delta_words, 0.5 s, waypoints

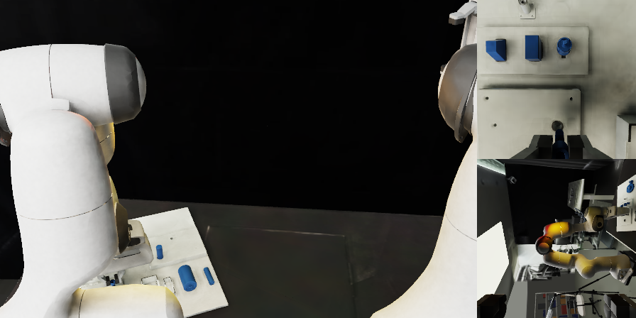R 370 265 775, -92 10 -37, 10 99 4, 78. L -297 825 755, 0 100 -4, 94 1 34, 11. Camera 880, 0 54 84, 100 0 0

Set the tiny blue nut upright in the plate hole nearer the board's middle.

R right 0 L left 3 down 3 away 1 tipaway 1 close 11
